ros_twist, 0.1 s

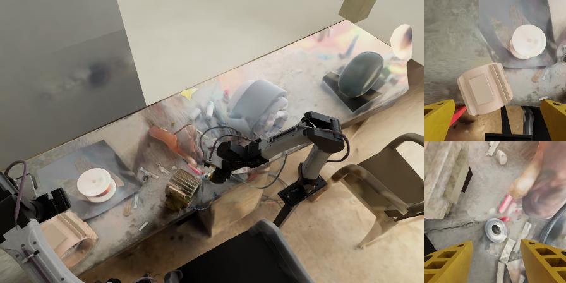R 245 -96 64, 44 48 -76, 77 -64 4, 52. L 273 450 313, 47 2 -88, 2 -100 -1, 94. Camera -194 189 1037, 48 -31 -82, -52 -85 2

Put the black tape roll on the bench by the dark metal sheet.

right_twist: {linear: {x: 0.004, y: 0.023, z: -0.026}, angular: {x: 0.05, y: 0.00, z: 0.38}}
right_gripper: {position: 0.052}
left_twist: {linear: {x: 0.000, y: 0.000, z: 0.000}, angular: {x: 0.00, y: 0.00, z: 0.00}}
left_gripper: {position: 0.094}
